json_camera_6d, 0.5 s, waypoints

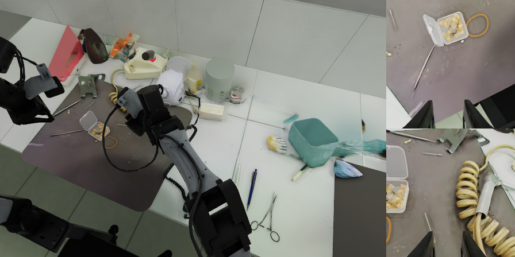R -204 -48 745, -68 -18 71, 55 -77 33, 24. L -395 -38 616, 18 31 93, 63 69 -35, 27. Camera 720, 0 -48 -88
{"right": {"position": [-0.204, -0.048, 0.745], "rotation": [-0.486, -0.615, -0.621, 0.553, -0.766, 0.326], "gripper": 0.024}, "left": {"position": [-0.395, -0.038, 0.616], "rotation": [0.758, -0.648, 0.073, 0.627, 0.694, -0.355], "gripper": 0.027}}

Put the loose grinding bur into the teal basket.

{"right": {"position": [-0.242, -0.032, 0.769], "rotation": [-0.451, -0.629, -0.633, 0.524, -0.761, 0.384], "gripper": 0.025}, "left": {"position": [-0.394, -0.031, 0.618], "rotation": [0.742, -0.666, 0.079, 0.641, 0.669, -0.376], "gripper": 0.026}}
